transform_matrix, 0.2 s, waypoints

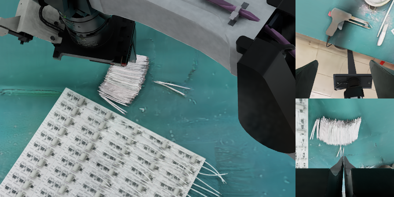R 393 -106 71, 13 -13 -98, 83 -53 18, 0. L 277 353 313, 49 0 -87, -2 -100 -1, 87. Camera 7 34 809, 39 -18 -91, -37 -93 2
right matrix: 0.545 0.828 0.132 0.393 0.838 -0.530 -0.134 -0.106 -0.041 0.183 -0.982 0.071; gripper: 0.000
left matrix: 0.873 -0.018 0.488 0.277 -0.020 -1.000 0.000 0.353 0.488 -0.010 -0.873 0.313; gripper: 0.087

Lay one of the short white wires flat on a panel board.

right matrix: 0.551 0.821 0.149 0.393 0.835 -0.539 -0.114 -0.099 -0.013 0.187 -0.982 0.087
left matrix: 0.872 -0.017 0.489 0.277 -0.020 -1.000 0.000 0.353 0.489 -0.010 -0.872 0.314
